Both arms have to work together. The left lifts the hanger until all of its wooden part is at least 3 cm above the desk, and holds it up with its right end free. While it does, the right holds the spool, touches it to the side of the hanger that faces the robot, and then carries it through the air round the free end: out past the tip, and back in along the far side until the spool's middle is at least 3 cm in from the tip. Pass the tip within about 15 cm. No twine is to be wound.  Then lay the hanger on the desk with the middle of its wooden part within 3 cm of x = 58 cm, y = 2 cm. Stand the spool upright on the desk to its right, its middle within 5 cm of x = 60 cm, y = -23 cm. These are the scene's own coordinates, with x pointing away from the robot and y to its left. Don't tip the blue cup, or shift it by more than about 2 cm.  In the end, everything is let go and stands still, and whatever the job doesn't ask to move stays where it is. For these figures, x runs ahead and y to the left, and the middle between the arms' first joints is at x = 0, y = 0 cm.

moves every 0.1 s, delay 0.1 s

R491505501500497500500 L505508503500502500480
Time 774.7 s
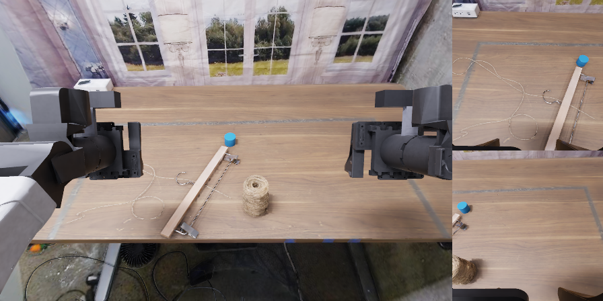C547 R572605335499567575600501500074 L446603336499565576600499502073

R482510502500495500500 L509517505501505500480
R471518501500491500500 L514531507500508500491
R466528499498490500500 L520548503496511500509
R465537495496490499500 L524554502495513499500
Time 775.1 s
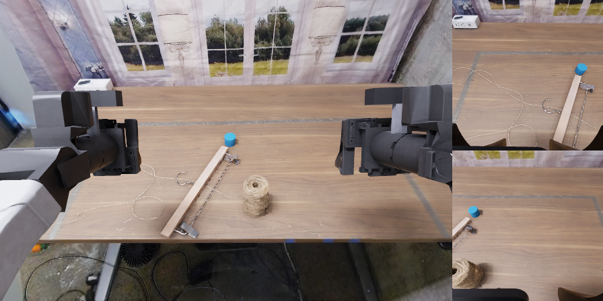C547 R565604338493562578600501507074 L447604340501559581600500499054

R464538495495490499500 L525555502495514499500
R465538496495490499500 L525558503494514499500
R467538497495491499500 L526561502493514500500
R467542498494491498500 L526562501493515500500
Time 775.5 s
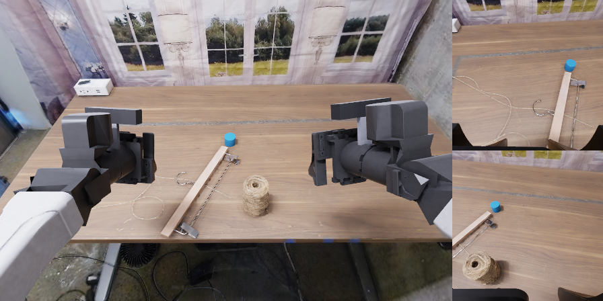C547 R552609338482560578598501521074 L453614344510555583599500488053

R467546497493491497500 L526561500493515500500
R466547496493491497500 L525561500493515500500
R467546496493491497500 L525561499493514500500
R481539495493494497500 L519550493493511500500
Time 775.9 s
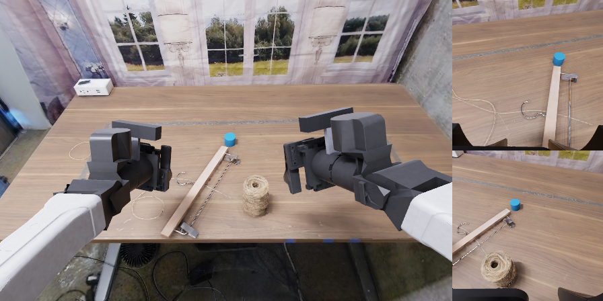C547 R539616340472559576594501533074 L460627349521554582597500476053

R484537494494495497500 L518547491493510500500
R483535495495494497500 L517542494494510500500
R479536494494493496500 L517544494494510501500
R487535492493495496500 L513542489492508501500
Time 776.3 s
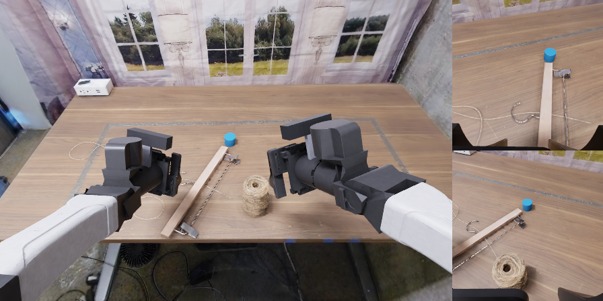C547 R532620341467559574592501540074 L464634352527553581595500468053

R491533492493496496500 L512538488493507501500
R492530493495496496500 L511534490494507500500
R491531493495496496500 L511534490494506500500
R492531492494496496500 L510536488493506500500
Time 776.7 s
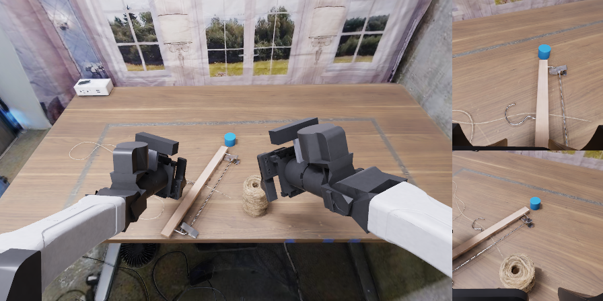C547 R528623341464559573590501543074 L466638353531552579593501463053

R494531492493496496500 L510535487493506501500
R494530493494496496500 L510533487493506501500
R494529493495496496500 L510533487493505501500
R494528493495496496500 L509532488493505500500
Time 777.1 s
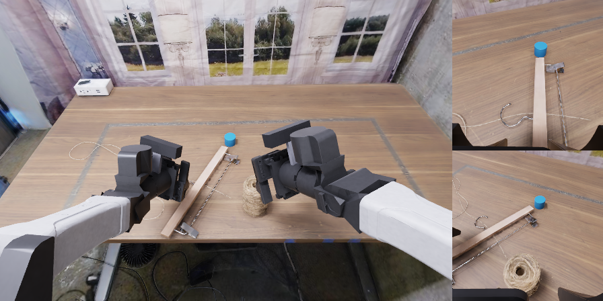C547 R525625341463559572589501545074 L468642354533552579592501460053

R497528492494497496500 L507530486493504500500
R499527491494498496500 L505528485493504501500
R500525491494498496500 L505525485493503501500
R501524491494498496500 L504524486493503501500
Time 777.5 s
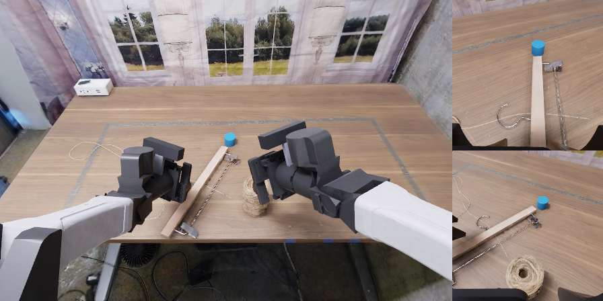C547 R524626341462559571588500547074 L469643354535552578591501459053

R501524492494499496500 L504524486493503501500
R502524492494499497500 L504524486493503500500
R502522492495499497500 L504521488494502500500
R501514495497499498500 L503513492496501500500
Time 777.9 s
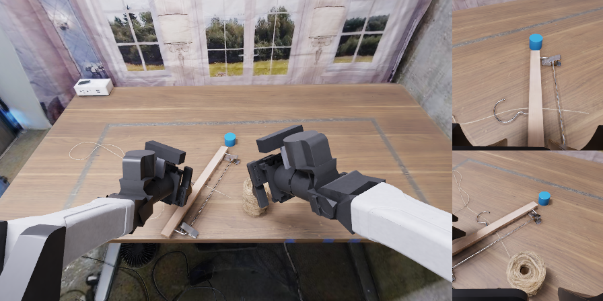C547 R524629340463562569588500547074 L470647352536555575590499457053

R500505498 L502504497
hold
hold
hold
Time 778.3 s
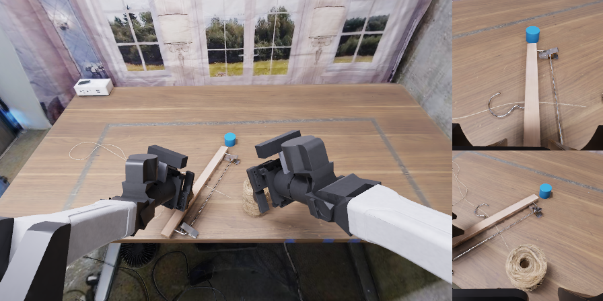C547 R524632339464564568588500548074 L470649351536557574590499457053

R496503504 L500505499498500500500
R492507508501499501500 L501511498
R489515513 L502517497496501501500
R488521517501499501500 L502522496494501501500
R489522518 L502520496495501501500
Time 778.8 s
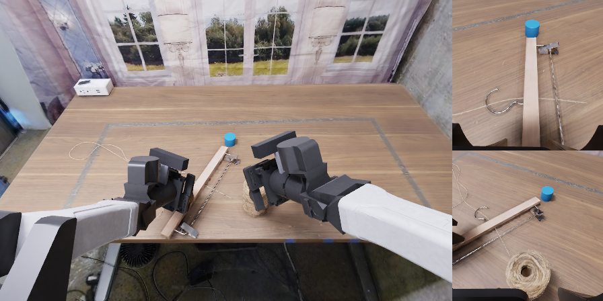C547 R522635343462562569588500548074 L471653350537559572590497456053

R490521516501500501500 L501518497496500501500
R492517512 L500513499497500500500
R494513510 L500510499
R496507506 L500506500
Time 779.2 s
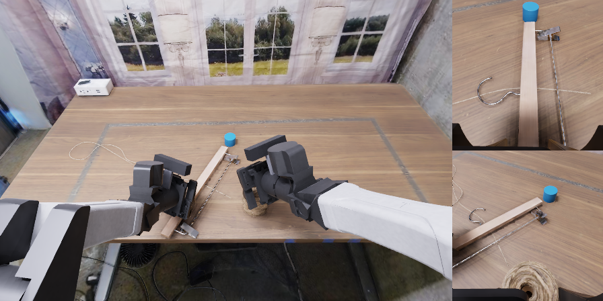C547 R519642348462561569587500549074 L471659348537564568590495456053

R498501504 L500502501
R498497504
R498496504
R498496504
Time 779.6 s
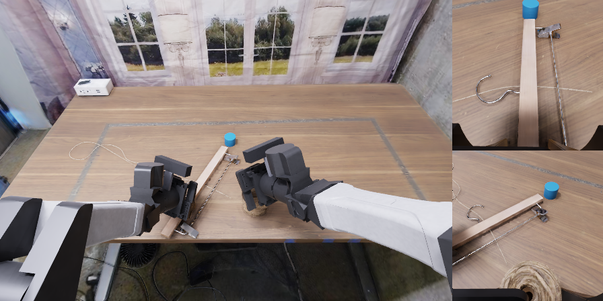C547 R518644348462562569587500549074 L471660348537564568590495456053

R498496503
R498496503502500501486 L499500500499500500474
R498496503502500501486 L499500500499500500474
R499497502501500501460 L499499501500500500460
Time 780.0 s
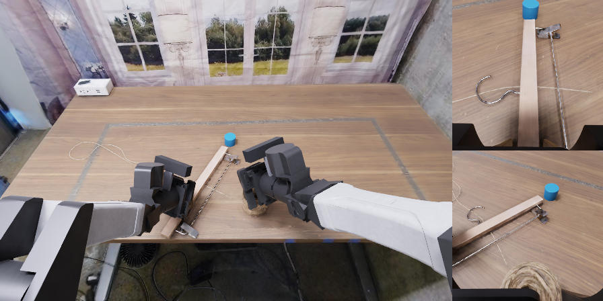C547 R518644348461561569587500549065 L471660348537564568590495456032

R499497501501500500460 L499499501500500500475
R499491501501500500460 L499489501500500500477
R499485501501500500460 L499478501500500500477
R501475501501501501460 L502464502501502500477
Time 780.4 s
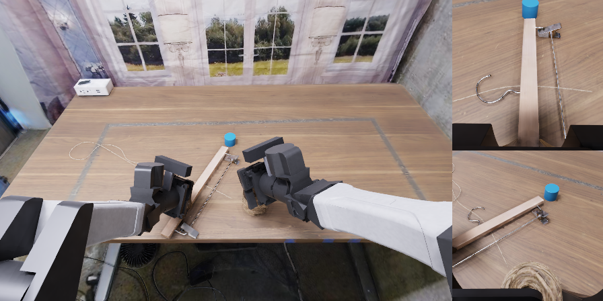C547 R518644348462561569587500549064 L471660347537565566590494456024

R502465501 L506450506504505500490
R507459499503502502490 L516442514508512499490
R512453499506503503490 L526437520512519499490
R518455498507504504490 L534441522513525498490
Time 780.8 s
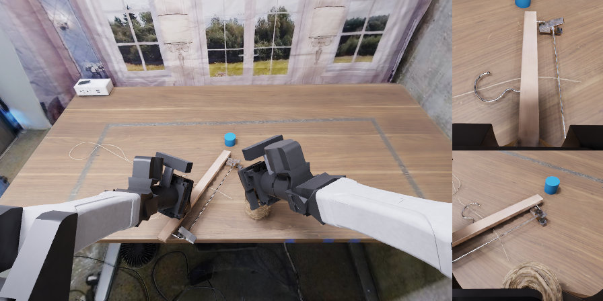C547 R519642346463566566587500549063 L472655344539572557587491452024

R523461496507505504490 L538446519513529497490
R530473493506507503490 L539452516512530497490
R533485488503507501490 L539459514511530497490
R531495493501507500490 L536467512509528497490
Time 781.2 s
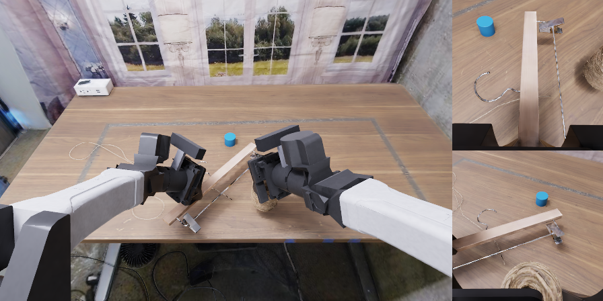C547 R525632344464561571589500546063 L482644346554569548572491431024

R527497503500507500490 L533471511508526497490
R516496511501505500490 L523474511508519497490
R507495514501503500490 L516477512509512497490
R500495516 L510480510508507498490
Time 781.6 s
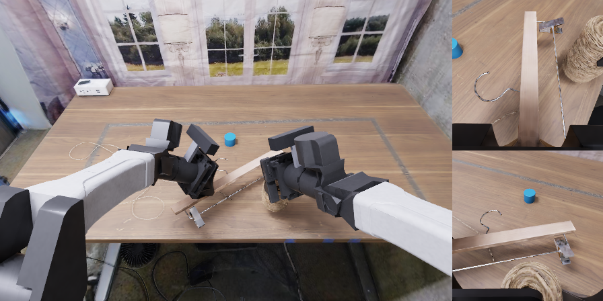C547 R531632345468561572591500541063 L489641347564568535555491417024

R499493516 L507483509507504498490
R500490515502502501490 L507483509506503498490
R500489514503502501490 L506484509506502498490
R500489515502502501490 L505485508505502498490
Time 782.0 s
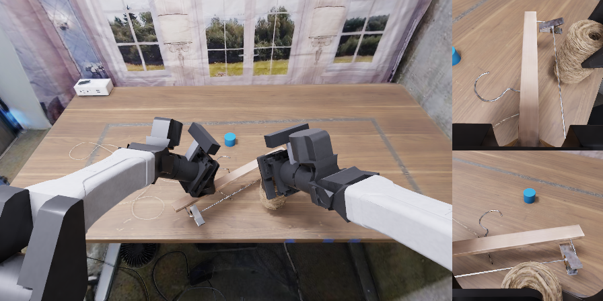C547 R529633348468562572591500541063 L490639348566567535552493415023

R500491515 L504490505503501499490
R500490515 L502493503
R501491512 L501496501
R502490510503502501490 L501498499
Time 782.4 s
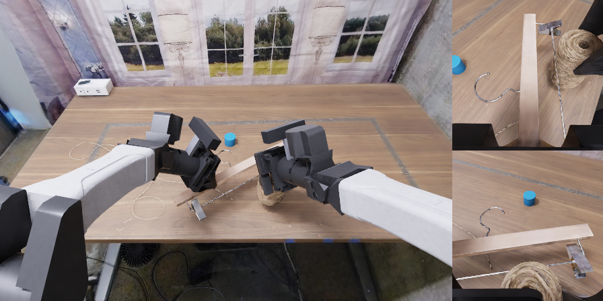C547 R528633351468562571591500541063 L491637350566565537552495414023

R502489509503502501490 L502499498
R503489508503502501490 L502499498
R502489508503501501490 L502499498
R502489508503501501490 L502499498
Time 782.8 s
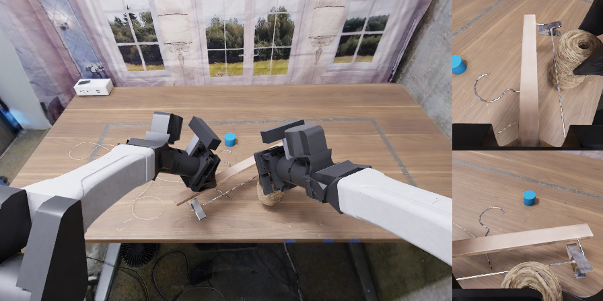C547 R528633351468563571591500541063 L491637350566565537552496415023

R502489508503502501490 L502499498
R502489508503502501490 L502499498
R502490507503501501490 L502499497
R501491506 L501500497
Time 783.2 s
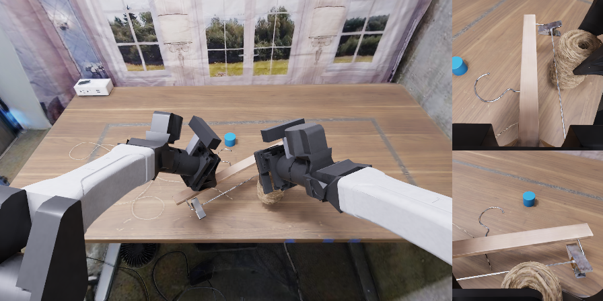C547 R528633351468562572591500541063 L491636350566565538552496415023

R501493505 L501501496
R500494504 L501501496
R500495503 L501501496
R500496502 L501501496
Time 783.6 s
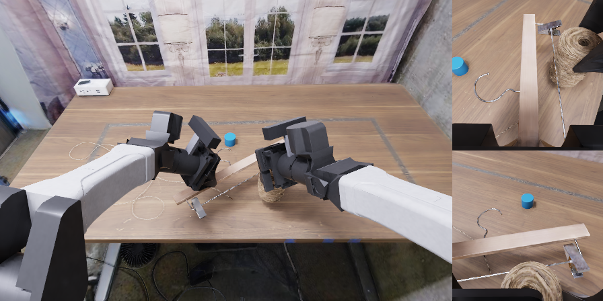C547 R529632352469562572592500540063 L491636350566565538552496415023

R500496502 L501501496
R499496502 L501501496
R499496502 L501501496
R499497501 L501501496
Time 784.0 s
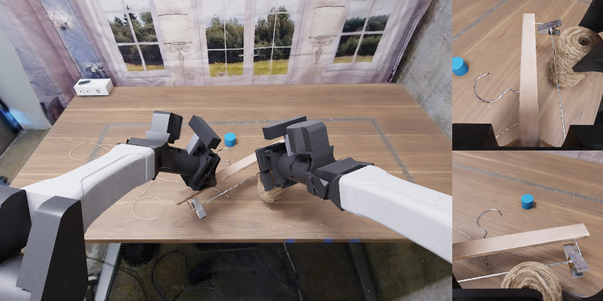C547 R529632352468561572592500540063 L491636350566565538552496415023

R499498501 L501501497
R499498501 L501501497
R499498501 L501501497
R499498501 L501500497
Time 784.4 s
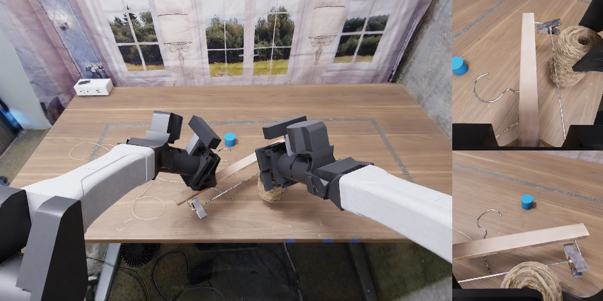C547 R529632352468561572592500540063 L491636350566565538552496415023

R499498501 L501500497
L501500498
L502501498
L502501498
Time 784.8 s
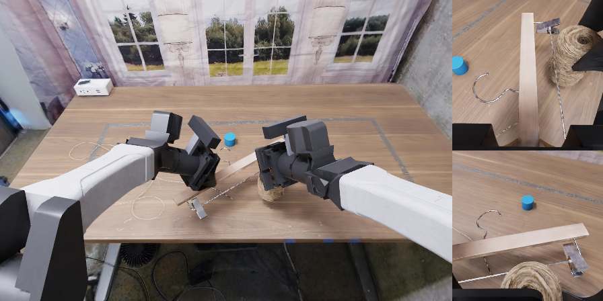C547 R528631353468561573592500540063 L491636350566565538552496415023

L502501498
L502501498
L502501498
L501501498
L502501498
L502501498
L501501498
L501500499
L502500499
hold
R508500490500502500490
R516500480
R525501469500504500490
R532503461499505500490
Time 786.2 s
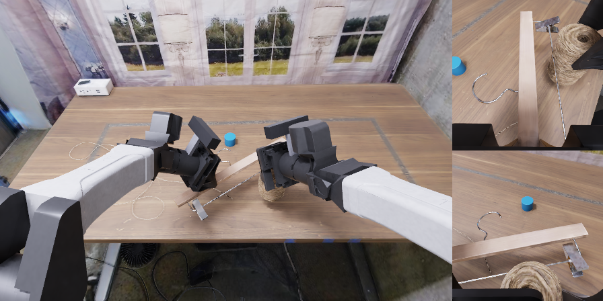C547 R530630351468559574592500540063 L492636349568564536551494414023

R538509462497507499490 L495501505502498502490
R543516464495508498490 L489502509502495504490
R548524472493510498490 L485501513503493505490
R549532476490511497490 L485499515503493505490
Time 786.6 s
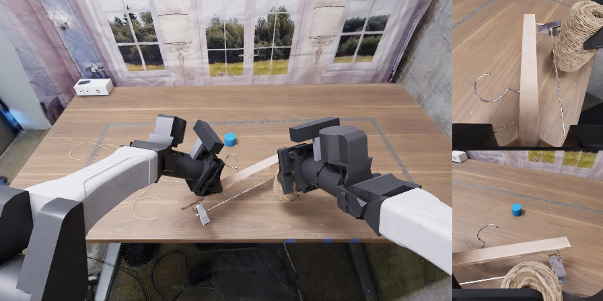C547 R540622346472552580594500533063 L495636346572563530545491411023

R547536485488511497490 L486499514503493504490
R546536491488512497490 L488499513503493504490
R543534498489512498490 L491498511502495503490
R537534504489510498490 L492498509502496502490
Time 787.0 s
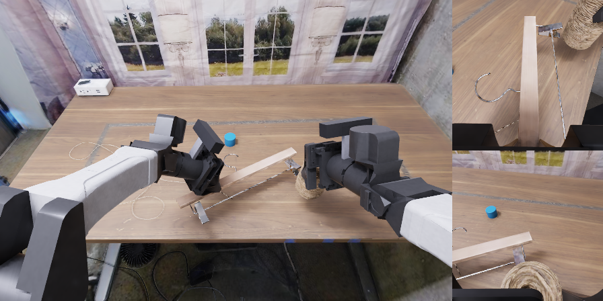C547 R555622348483552584598500519063 L494637347569564533547494412023

R531533512489509498490 L495497507501497501490
R528529518490508499490 L498496505
R522525522491507499490 L501496504
R518525524491506499490 L501496503
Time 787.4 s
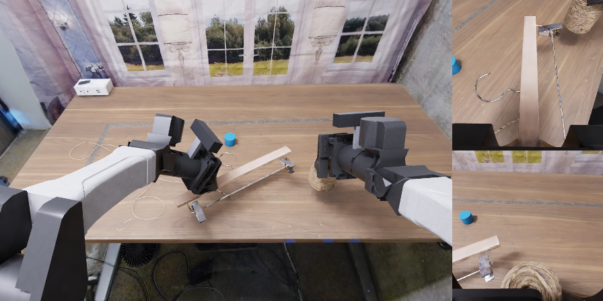C547 R565624357492554584600500509063 L492637348567565535550495413023

R511526525490504499490 L502497502
R507527525490503500490
R503528525490502500490
R500531523489501500490
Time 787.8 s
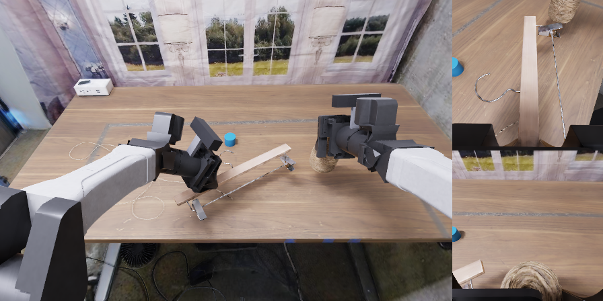C547 R567623371495552585600500506063 L492636349567565536550496414023

R496532523489500499490
R493533522489500499490
R489533522489499499490
R485533522489498499490
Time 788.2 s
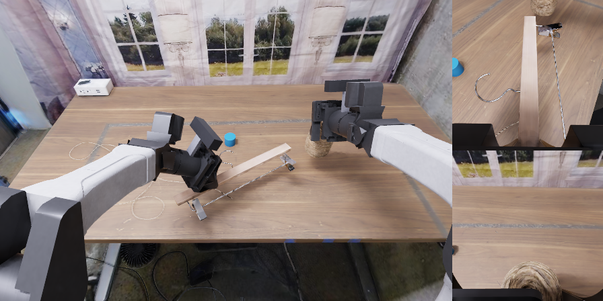C547 R567623385495552585600500505063 L492636349567565536550496414023

R479533521489497499490
R476534520488496499490
R475535519488496499490
R475535519489496499490
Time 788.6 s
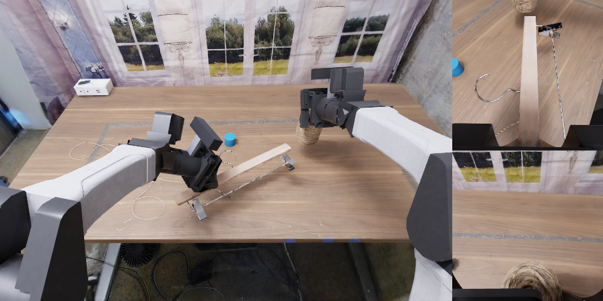C547 R561623397493553585600500509063 L492636349567565536550496414023

R472535517489496499490
R469536515489495499490
R464536509489494499490
R460537503489493498490
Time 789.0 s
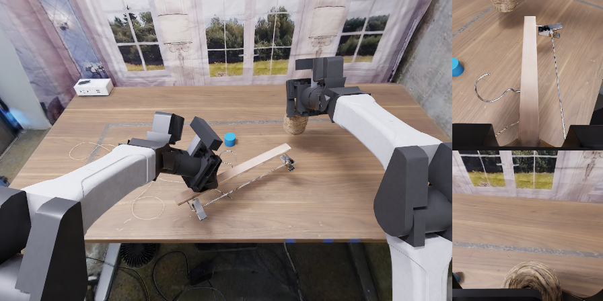C547 R553622408489552584599500513063 L492636349567565536550496414023

R457538491489492498490
R455537483489492498490
R457538474488492498490
R460538469488492498490
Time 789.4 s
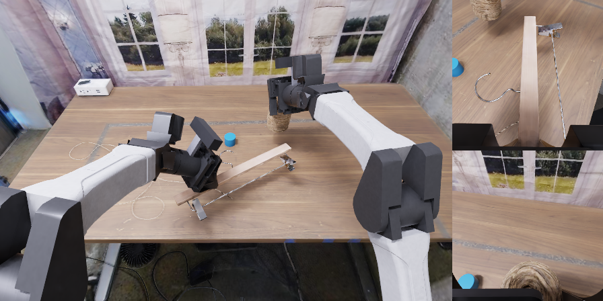C547 R539622410482552583598500521063 L492636349567565536550496414023

R476538472488494497490
R481538468488495497490
R483531466489495497490
R483525465490495497490
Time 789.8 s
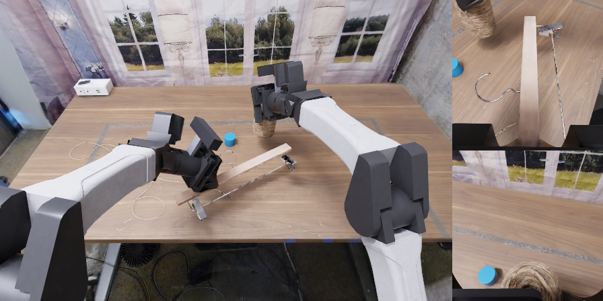C547 R529627406477554581596500528063 L492636349567565536550496414023

R486515469492496498490
R486508471494496498490
R489507472494497498490
R492511472493497498490
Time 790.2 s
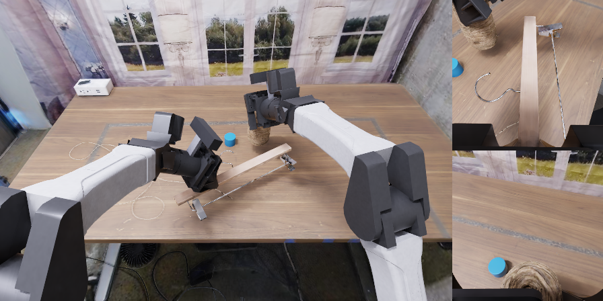C547 R524629402474556579595500531063 L492636349567565536550496414023

R493515473492497498490
R494518473492498498490
R494518473492498498490
R493517472492497497490
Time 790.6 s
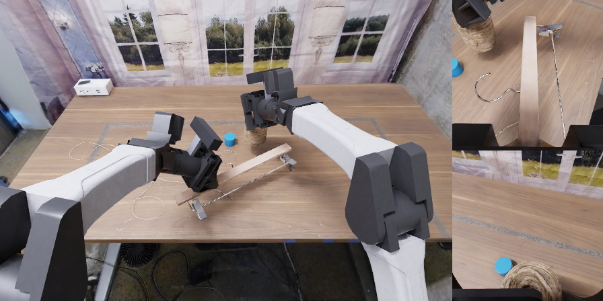C547 R522628401473555579594500533063 L492636349567565536550496414023

R493515473492497497490
R496514475492498498490
R499514477492499498490
R502515478492499498490
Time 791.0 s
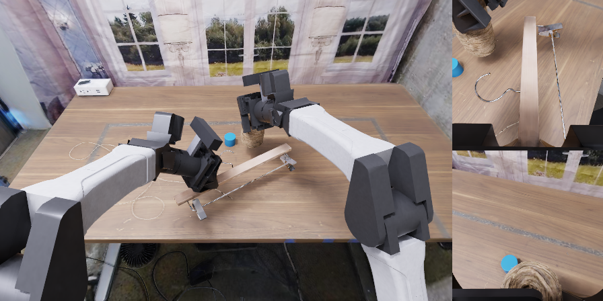C547 R519628399471555578594500534063 L492636349567565536550496414023

R502516478492499497490
R502516478492499497490
R502516478492499497490
R501514482493499498490
R500512488495499499490
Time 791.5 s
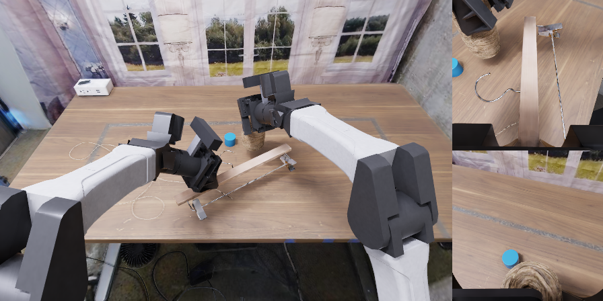C547 R520629396472558576594500535063 L492636349567565536550495414023

R500510493497500499490
R501507496
R500503498
hold
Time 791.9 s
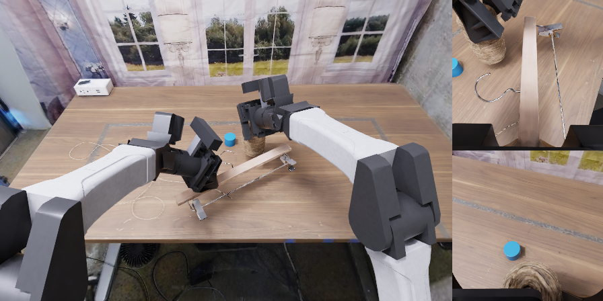C547 R520632394472561574594500535063 L492636349567565536550495414023

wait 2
R516499500500503500490
R531499501500505500490
R528499502500505500490
R534498514501507501490
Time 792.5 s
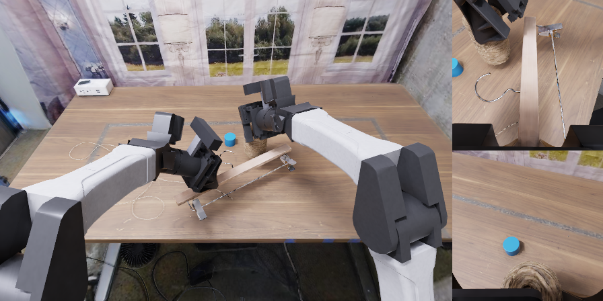C547 R523632392474562574594500534063 L492636349567565536550495414023

R536498521502507501490
R538499526502508501490
R539499530502508500490
R540500531501508500490
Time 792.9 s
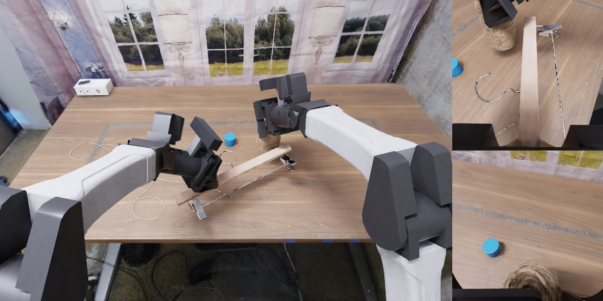C547 R533630395479561576596500527063 L492636349567565536550495414023

R540510530500508500490
R542522523497508500490
R544528518496509499490
R545527510496509499490 L499503510500497500490
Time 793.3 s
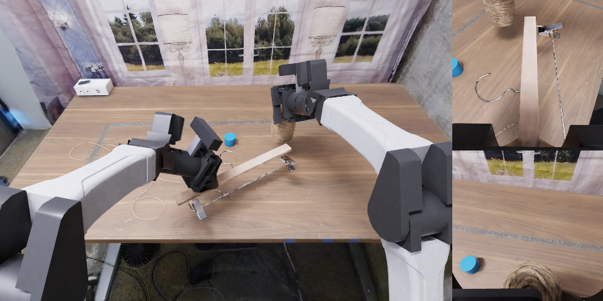C547 R545625402485558580598500519063 L492636349567565536550495414023

R545522505497509500490 L499507520500494500490
R544527499497508500490 L498512531500490500490
R543531493497508500490 L496516536498486501490
R533532493498506500490 L494518539497483501490
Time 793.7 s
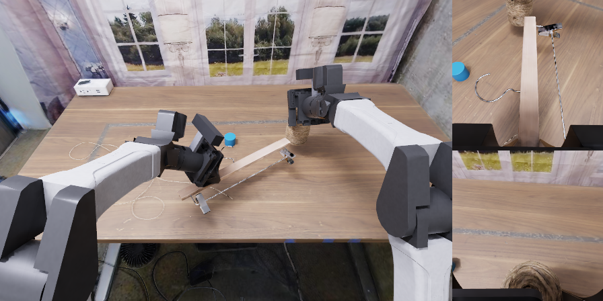C547 R557631402491560579599500511063 L493638356567563539553496415023

R524529497500504500490 L492518541497482502490
R513523500 L492518541498482502490
R508522500 L491519541498482502490
R507514501 L491525535498483501490
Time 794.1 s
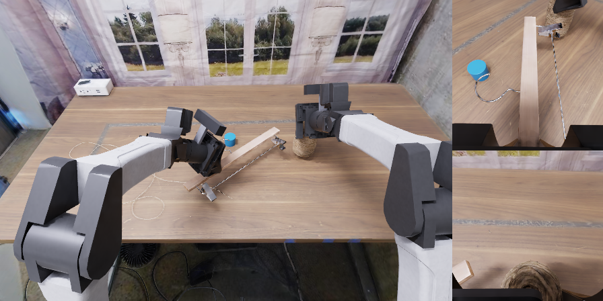C547 R563641400494561579600500507063 L493644369561564547564496423023

R507509502 L491531530498485501490
R507506503 L491533518497488501490
R507505503 L492532510497491502490
R507506503 L492524505498494502490
